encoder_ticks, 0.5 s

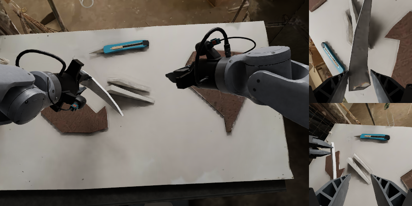R joints -30 -30 1 -110 105 28 -8, 392 -40 168, 27 66 -70, 49 -72 -49, 30. L joints -24 -49 78 -110 -16 6 5, 397 197 96, 40 -33 -86, -69 51 -52, 34. Camera 145 -1 850, 25 1 -97, 0 -100 -1
1706,1711,2064,798,3242,2366,1960,30,1773,1492,2937,797,1861,2118,2110,34

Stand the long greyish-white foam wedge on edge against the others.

1870,1417,1997,1102,3011,2608,2296,30,1977,1562,2799,766,1916,2278,2456,28
